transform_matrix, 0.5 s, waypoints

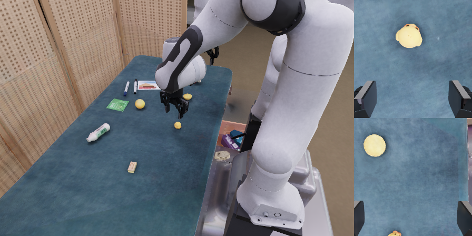R 340 -197 266, -1 -2 -100, -100 6 1, 80. L 396 21 119, 1 1 -100, -95 31 -1, 63. Camera 129 738 767, 25 -71 -66, -94 -34 0
right matrix: -0.055 -0.998 -0.010 0.340 -0.998 0.055 -0.019 -0.197 0.020 0.009 -1.000 0.266; gripper: 0.080
left matrix: -0.314 -0.949 0.012 0.396 -0.949 0.314 0.010 0.021 -0.013 -0.008 -1.000 0.119; gripper: 0.063

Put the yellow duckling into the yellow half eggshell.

right matrix: -0.172 -0.985 -0.013 0.366 -0.985 0.172 -0.005 -0.101 0.007 0.012 -1.000 0.181; gripper: 0.075
left matrix: -0.323 -0.946 -0.003 0.371 -0.946 0.323 0.001 0.122 0.000 0.004 -1.000 0.201
